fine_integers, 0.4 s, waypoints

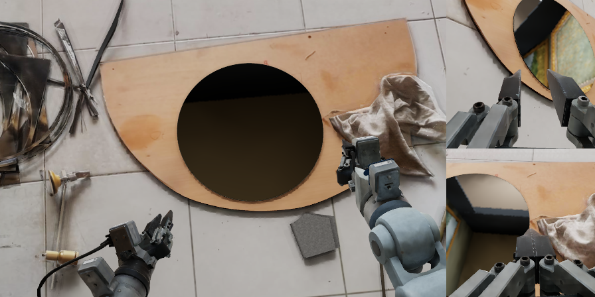R 506 -190 169, 75 11 -65, 16 -99 2, 0. L 384 162 148, 75 -28 -60, 11 -84 53, 25. Camera 134 63 1331, 31 -2 -95, -5 -100 0
50612,-18956,16909,-27999,-2417,-12878,0,38353,16238,14791,24147,4546,10555,2464

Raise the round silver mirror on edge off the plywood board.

64516,-17436,9725,-28391,-2653,-11659,0,41979,13950,8315,21142,8041,8173,2378
